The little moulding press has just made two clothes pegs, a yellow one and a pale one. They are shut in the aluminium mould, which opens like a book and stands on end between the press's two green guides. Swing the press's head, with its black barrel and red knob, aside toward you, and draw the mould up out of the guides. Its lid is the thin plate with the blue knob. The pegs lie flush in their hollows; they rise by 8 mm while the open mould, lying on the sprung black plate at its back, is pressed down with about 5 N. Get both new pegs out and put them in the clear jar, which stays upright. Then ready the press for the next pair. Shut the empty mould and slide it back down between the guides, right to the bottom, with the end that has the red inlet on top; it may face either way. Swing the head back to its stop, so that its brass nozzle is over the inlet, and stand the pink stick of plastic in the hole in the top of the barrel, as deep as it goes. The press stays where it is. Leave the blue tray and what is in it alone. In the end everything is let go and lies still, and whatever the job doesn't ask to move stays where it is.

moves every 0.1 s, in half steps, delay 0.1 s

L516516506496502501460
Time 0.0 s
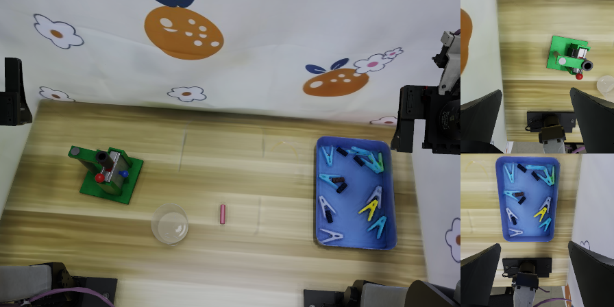C567 R584644317501591542600501494087 L407642323500587550600502496079

L532534510492506500460
L548552518488508501460
L555558520485506500460
L558562521484504500460
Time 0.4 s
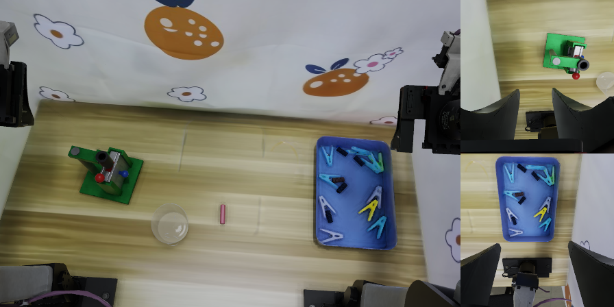C567 R584644317501591542600501494087 L413648325503589545599502489020

L540548518487500499481
L540548518490500501500
L545552519490500501500
L558562521485504500500
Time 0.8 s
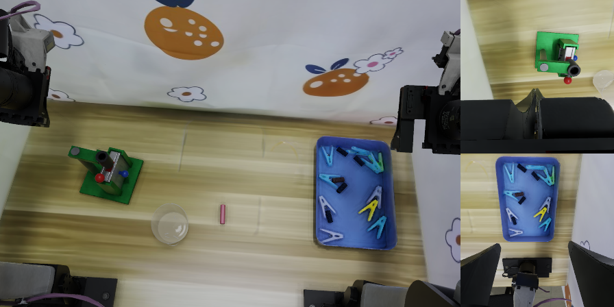C567 R584644317501591542600501494087 L422657328504593537599502485000

L542550515485500500500
L542550515488502501500
L545554519488502501500
L553560519486504502500
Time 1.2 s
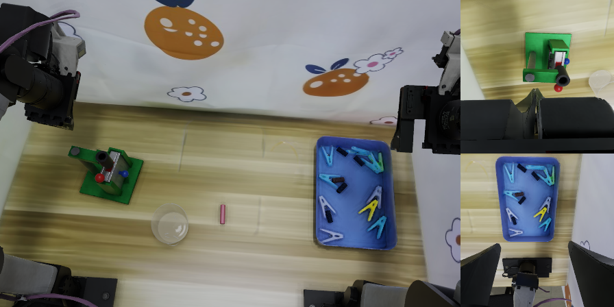C567 R584644317501591542600501494087 L428664330505595532598501481000

L539576512484504500500
L524584506484504500500
L514590498484504500500
L512564499488504501500
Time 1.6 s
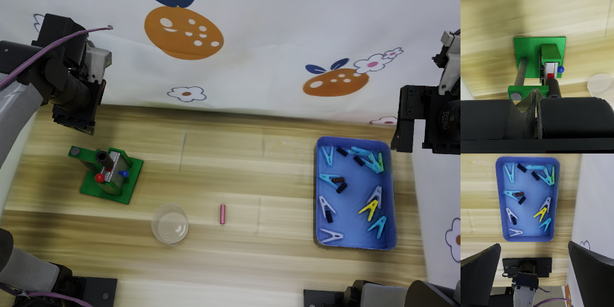C567 R584644317501591542600501494087 L432677331504597523598501479000

L510552483490504501500
L508546475494502500500
L505532451490502501500
L503508437488502501500
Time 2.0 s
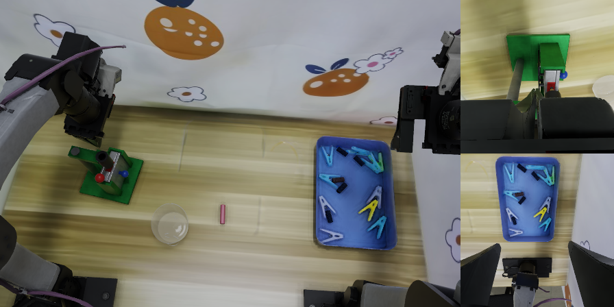C567 R584644317501591542600501494087 L432687326503599514597501477000

L496488433486500502500
L486488427482500503500
L472494435482498503500
L460496445484498502500
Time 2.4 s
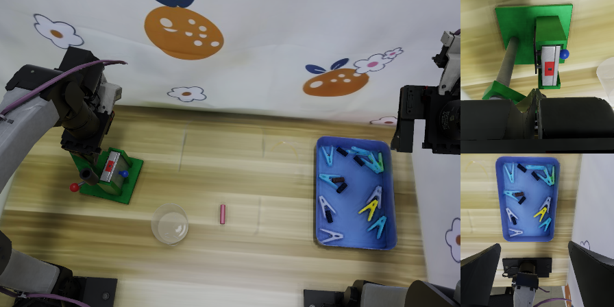C567 R584644317501591542600501494087 L431686316501600505597501476000

L466494466490498501500
L476494480
L490494492
L496494495
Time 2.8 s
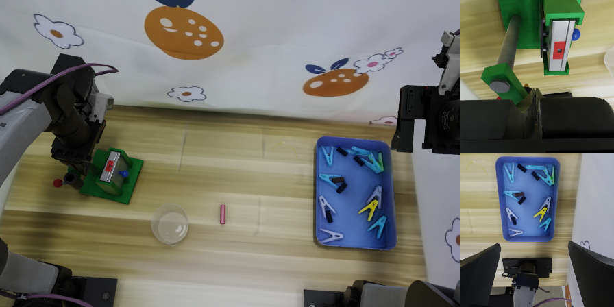C567 R584644317501591542600501494087 L427685313500600500597500478000

L514496505502502499540
L527498513502502499540
L533500520502500499532
L530500525502498499506
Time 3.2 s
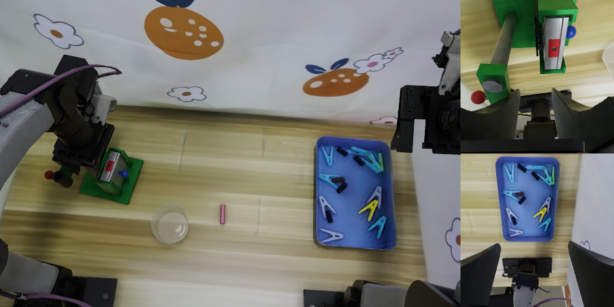C567 R584644317501591542600501494087 L429686312501600498597499476042

L528498526
L526498526
L525498524504496499500
L523498525
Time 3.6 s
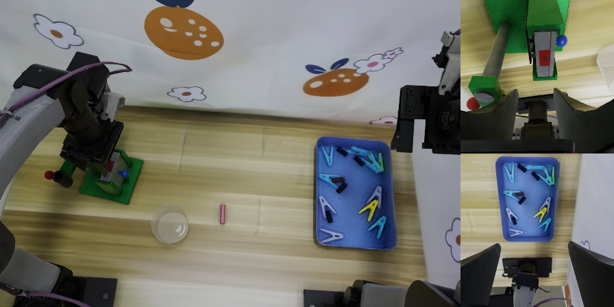C567 R584644317501591542600501494087 L432687314500600497597499476045

L523498525506496498500
L523498523506498498500
L520498521506498498500
L518498520506498498500
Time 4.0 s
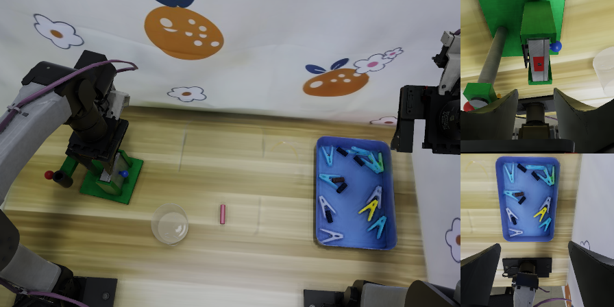C567 R584644317501591542600501494087 L434687316500600497597499476045

L514496519506496498500
L513496517506498498500
L511496518506498498500
L511496518
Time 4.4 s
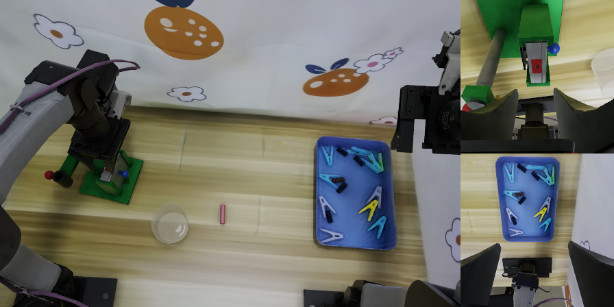C567 R584644317501591542600501494087 L435687316500600497597499476045

L511496516
L508496512
L504498507
L503498503
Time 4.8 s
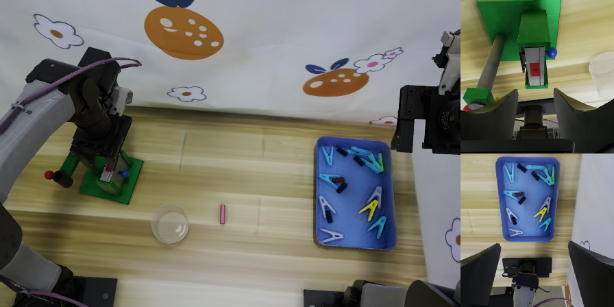C567 R584644317501591542600501494087 L436687318501600499597499477045

hold
hold
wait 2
L498510492498500501500
L496520487494500502500
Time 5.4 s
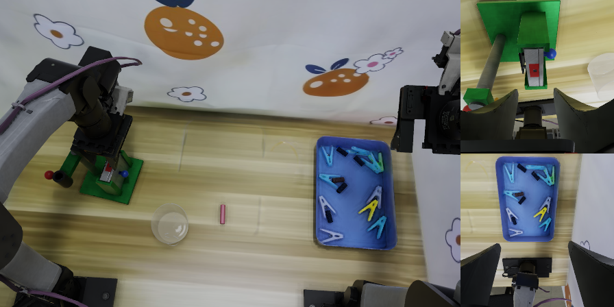C567 R584644317501591542600501494087 L436687318501600500597499477045

L495540483
L494562477494500502500
L495564481496500501500
L498556484498500501500
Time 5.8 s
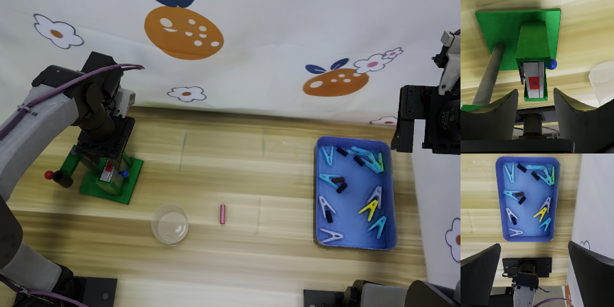C567 R584644317501591542600501494087 L437695319502600503597499477045

L499534488
L496522487498500501500
L496516487
L495514483
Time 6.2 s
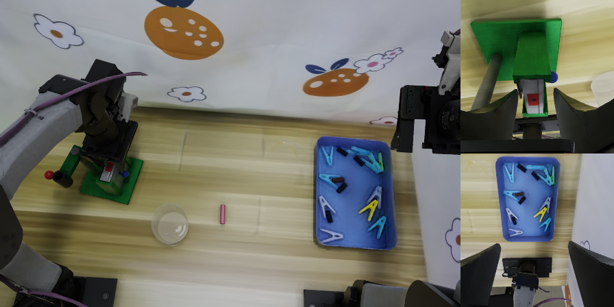C567 R584644317501591542600501494087 L437697320502600505597499477045

L495510481494498502500
L495510481494500502500
L495510481494500502500
L493510481494500502500
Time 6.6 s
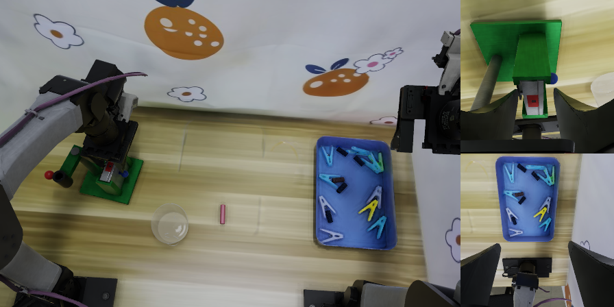C567 R584644317501591542600501494087 L437698320502600504597499477045

L494506487496500501460
L498502492498500501460
L499500496500500500475
L499500496499500498478
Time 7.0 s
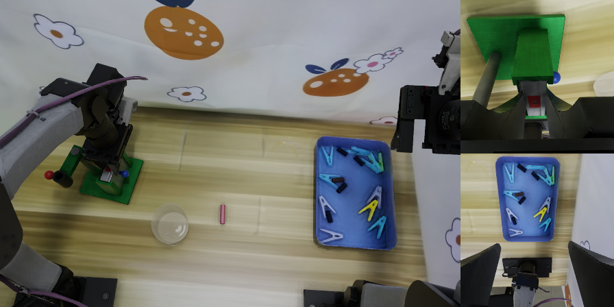C567 R584644317501591542600501494087 L436698318501600503597500477023

L499500496499500498478
L499500496499500498478
hold
hold
L501488504501500498490
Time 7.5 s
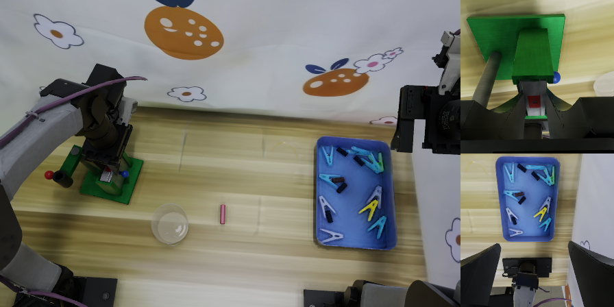C567 R584644317501591542600501494087 L436698318501600503597499477023

L503478510503500497490
L505456511
L506434515507500496490
L507414517507500496490
L507408517509500495490
L507406517512500497490
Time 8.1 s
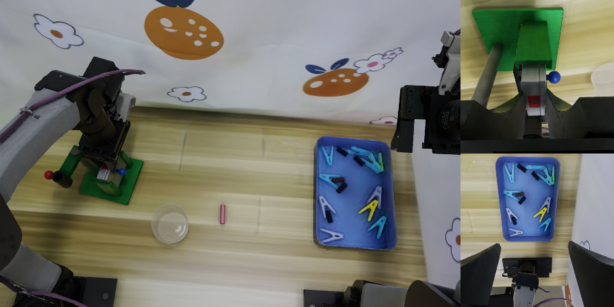C567 R584644317501591542600501494087 L436690318501600501597500477023

L507408517511500495490
L503398510509500495490
L501390502508500498490
L501420504508500498490
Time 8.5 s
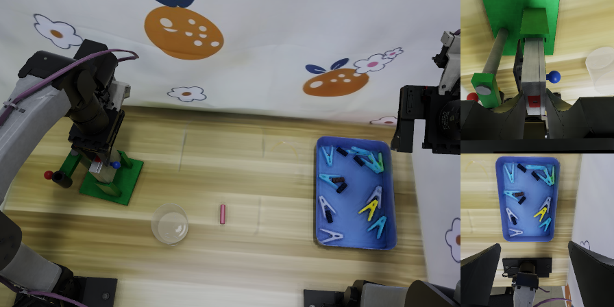C567 R584644317501591542600501494087 L436676316500600499597500477023

L502452508507500496490
L505474517509500495490
L505476519511500495490
L505476517510500497490
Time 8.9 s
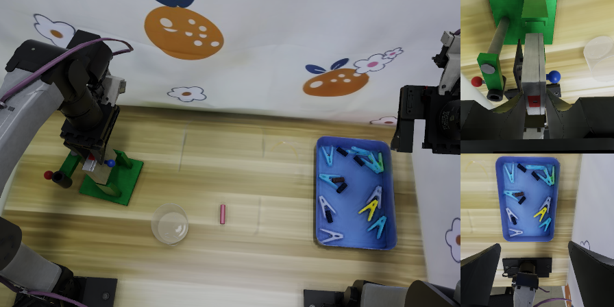C567 R584644317501591542600501494087 L436674316500600499597500477023

L505478517510500497490
L504482513508500498490
L502490506
L501496502
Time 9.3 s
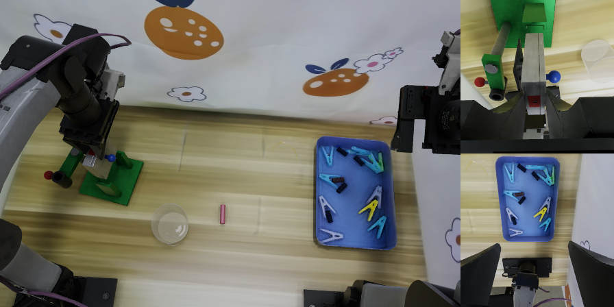C567 R584644317501591542600501494087 L436672318501600503597499477023

hold
hold
hold
R482514501506498500460 L516500504502496491490
R461528502513496501460 L531500506502492485490
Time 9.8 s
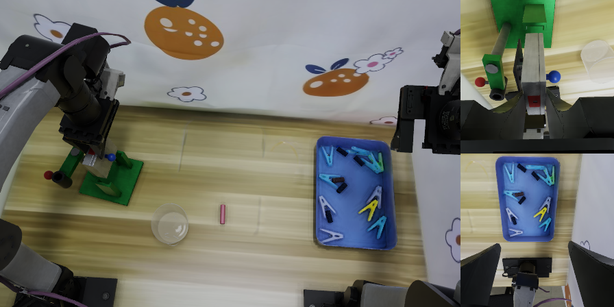C567 R582647318501590543600502495059 L437671318503600502597498478023

R441536498521494502471 L549502505502488477490
R431532492528494503493 L560504508505484472490
R428532489528496503500 L568504506504482470490
R452522491519500503500 L553504496499486475490
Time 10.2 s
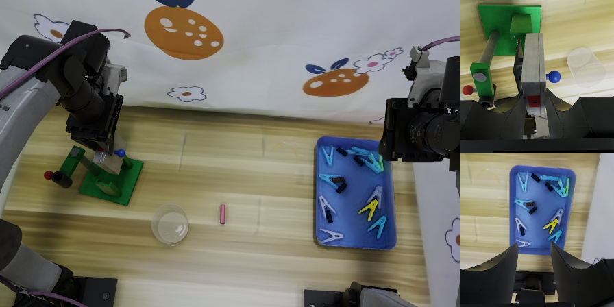C567 R572653319497584554600503501041 L443672321513599507598488483023

R454526492518500503500 L553510488495486474490
R448532500523500502500 L555514489496484472490
R434540495525498501500 L564516491500484469490
R459526493519502501500 L552508484497488474490
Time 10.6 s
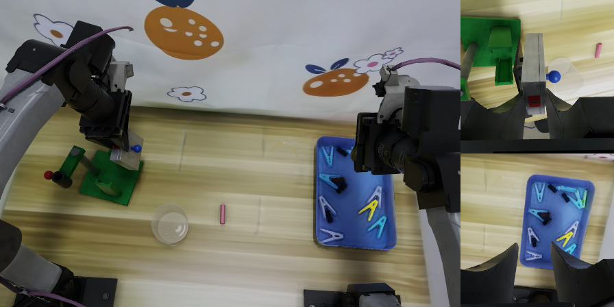C567 R561660319493578563600504506041 L451674323524597510597477490023

R463526494519504501500 L551512482497486474490
R455530502523502502500 L555518487498484469490
R441540498525498501500 L563524487499484467490
R462528496517502502500 L550516480494488472490
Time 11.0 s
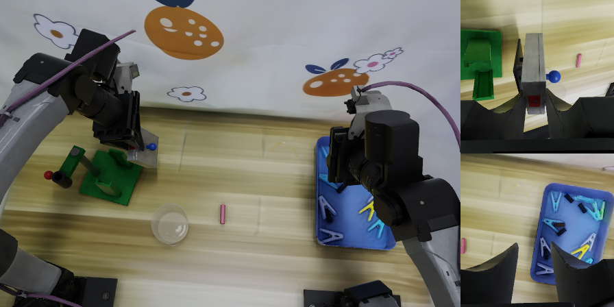C567 R551666319489570571599505511041 L458678324534593515594466496023

R464528498519504501500 L550514478492488471490
R455528504525504501500 L554516485495486468490
R446538500527502501500 L561520487499484465490
R468528498518506499500 L550514478494490472490
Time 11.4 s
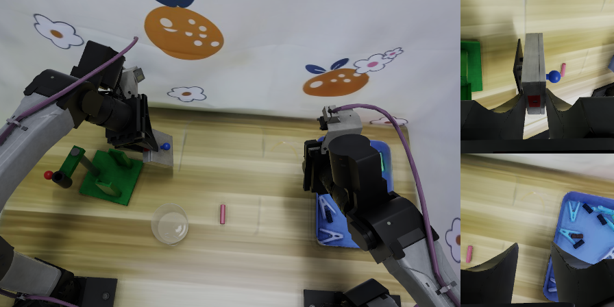C567 R541673319485561578599505516041 L465682326544587520589455501023

R471528500519506501500 L549512476492490471490
R460526505526504503500 L555514483495488466490
R449540502527500501500 L562518485496486464490
R471532500518504497500 L547512475492490471490
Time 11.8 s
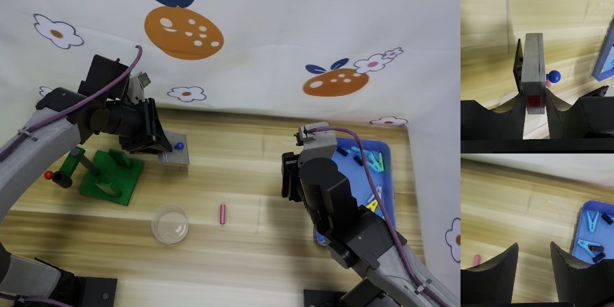C567 R531678319480549585598506519041 L472686327553581526583444505023

R473538499515506496500 L551514473491488467490
R460536505523504500500 L560516483496486462490
R459538503520502499500 L559514482494486462490
R481538499510504493500 L567522473489486460490
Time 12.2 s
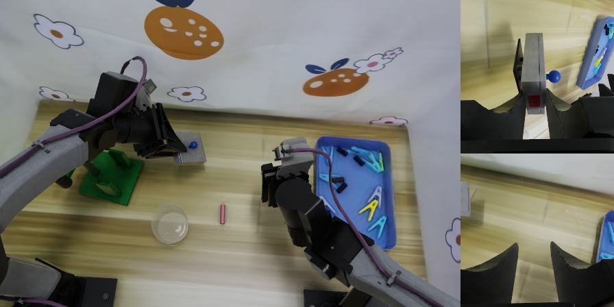C567 R522684319478540589597505522041 L479690328562572532573433509023

R494522500509506493500 L575526477492482455490
R501506502507504496500 L558518476488488466490
R504502501505504496500 L557532472480486466490
R504498501505504496500 L564542484485484461490
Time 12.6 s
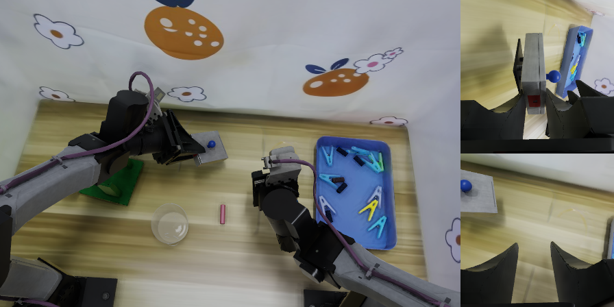C567 R521687319479538590598503521041 L490692329572556541558419511023

R504496501 L551540482484486471490
R504498501 L541548476479486475490
R504498501 L540542487485484475490
L540534493489484476490
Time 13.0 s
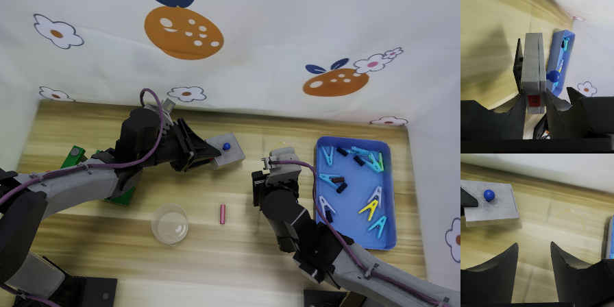C567 R522687319481537591598502520041 L500696329578541546540409513023

L523544487485488483490
L513546488487490489490
L508542490490492492490
L505530488492494494490
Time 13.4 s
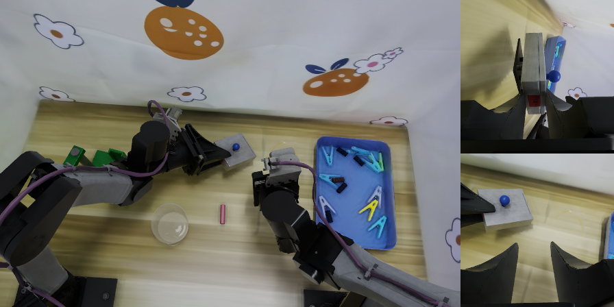C567 R522687319481536591598501520041 L503701330578539549534408518023

L501526487495496495490
L499524488
L498526486
L498530484
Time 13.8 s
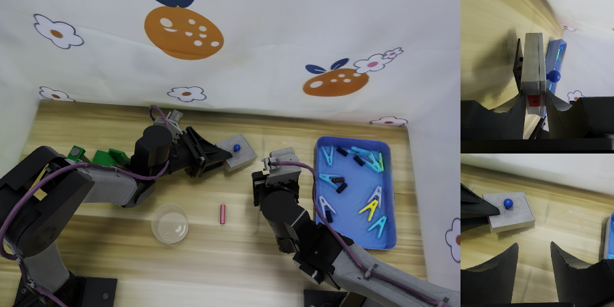C567 R522687319481536591598501520041 L504703330578538549533408519023

L498524484
L498520484
L500516484
L498516484
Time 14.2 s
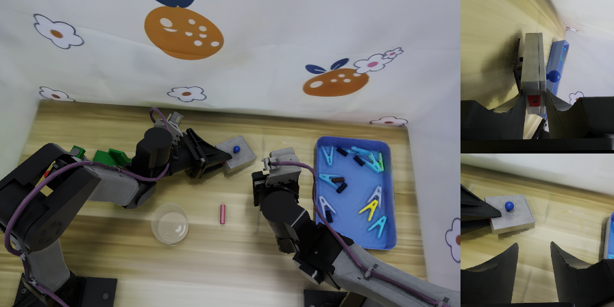C567 R522687319481536591598501520041 L504705330578538550533408519023

L497516482
L497514482
L497514482
L497514482
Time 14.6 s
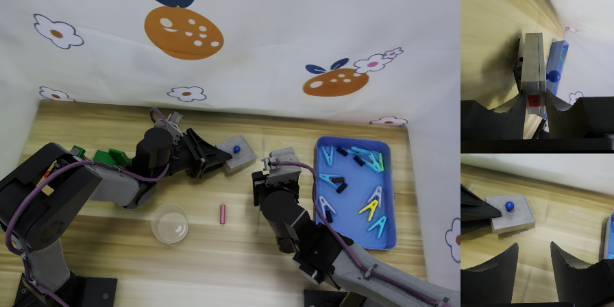C567 R522687319481536591598501520041 L504705330578537550532407519023

L498514486
L499514488496502501529
L499512490496502501528
L498512492497502503524
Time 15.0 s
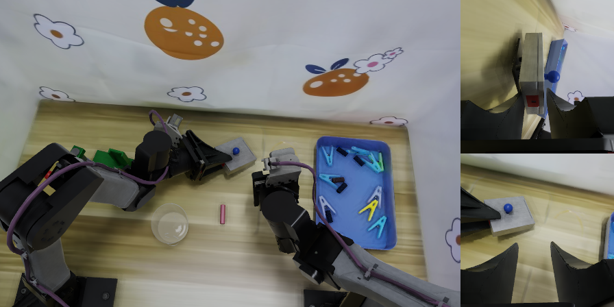C567 R522687319481536591598501520041 L504705329578537550531407520050

L498508494
hold
hold
L499502498500502500528
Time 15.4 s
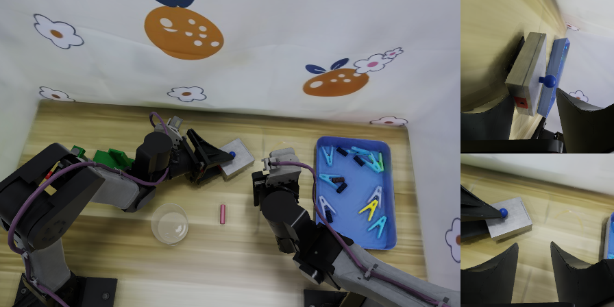C567 R522687319481536591598501520041 L504706328578538549532408521051

L500500500500502500528
L500500500500500500515
hold
L499500502
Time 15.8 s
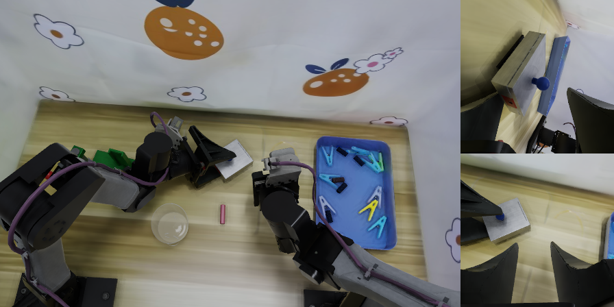C567 R522687319481536591598501520041 L504706328579538548532408521079

L499500502
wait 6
R484508502 L488498495
R471516506 L476496488
R451530511 L461480478
R440530517 L451462472
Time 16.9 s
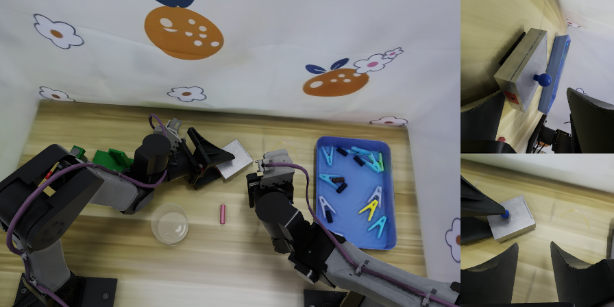C567 R517691319479538590597500522041 L502706325579539548532408522079

R443518520503504503500 L455454479
R453502525504506505500 L463440494507502496500
R464492529506508507500 L466442499506504498500
R470490527506508507500 L469446500506504498500
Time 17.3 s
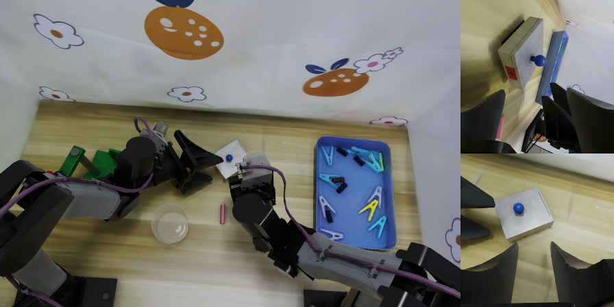C567 R509698321479539590597499523041 L494699323577540549533409524079

R475492523505506505500 L475450501508504498500
R479490522505506505500 L479460500508506498500
R479486520505504505500 L481468499506506498500
R482482517505504505500 L485474500506504498500
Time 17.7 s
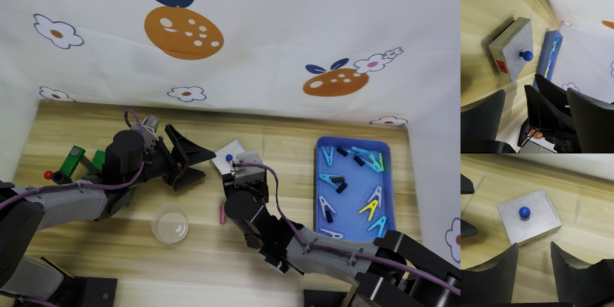C567 R507700322480539590597499522041 L492695323578540549532408523079

R485484521505504505500 L492478500506504498500
R486486525504504505500 L492480500504504499500
R487490527504504505500 L490482503
R487490528504504505500 L491478505506504498500
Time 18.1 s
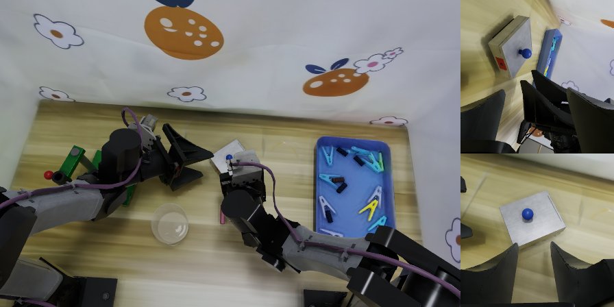C567 R506701323480538590597500522041 L491694322578540548533409524079

R487490528504504505500 L493476506508504498500
R490486524503504503500 L495478505508504498500
R489482520504502505500 L497478505508502498500
R491480519504502505500 L497478505508502498500
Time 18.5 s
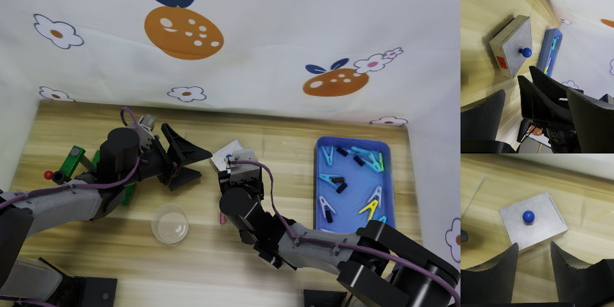C567 R506702324480538590598500522041 L490693322578540548533408524079

R493482519 L496480507508502498500
R492482517 L497484505506502498500
R490482517 L499490504
R491486513 L501490504
